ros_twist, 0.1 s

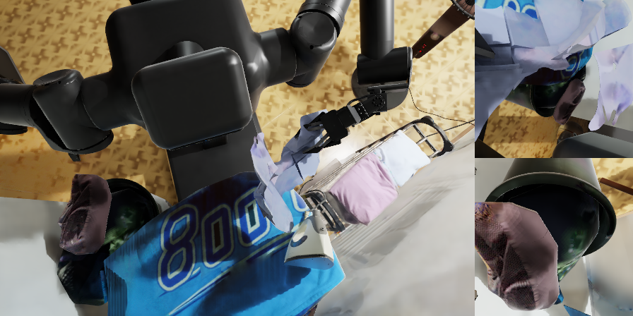R -110 -496 -151, 80 -18 -58, 56 -13 82, 103. L 122 248 151, 12 -84 -53, -98 -19 7, 41. Camera 270 11 938, -20 6 -98, 27 96 0

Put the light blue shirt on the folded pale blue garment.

right_twist: {linear: {x: 0.000, y: 0.000, z: 0.000}, angular: {x: 0.00, y: 0.00, z: 0.00}}
right_gripper: {position: 0.103}
left_twist: {linear: {x: -0.009, y: 0.059, z: -0.017}, angular: {x: 0.21, y: 0.03, z: 0.05}}
left_gripper: {position: 0.000}
